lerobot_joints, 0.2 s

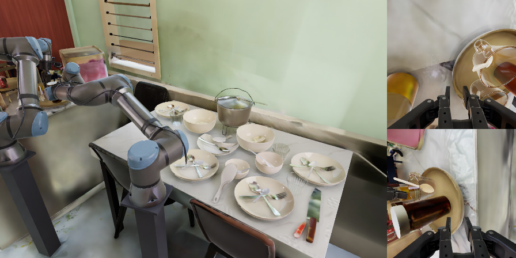R joints -24 -158 -35 -35 96 85, 519 509 122, 20 63 -75, -22 -71 -67, 28. L joints -53 -136 -53 -97 100 61, 623 745 132, -31 -5 -95, -39 -90 18, 27. Camera -670 -816 769, 82 28 -50, 33 -94 0
{"right_j1.pos": -24.2, "right_j2.pos": -158.0, "right_j3.pos": -34.6, "right_j4.pos": -35.1, "right_j5.pos": 95.8, "right_j6.pos": 85.0, "right_grip.pos": 32, "left_j1.pos": -52.7, "left_j2.pos": -135.8, "left_j3.pos": -53.2, "left_j4.pos": -97.1, "left_j5.pos": 100.1, "left_j6.pos": 60.8, "left_grip.pos": 30}

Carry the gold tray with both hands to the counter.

{"done": true}
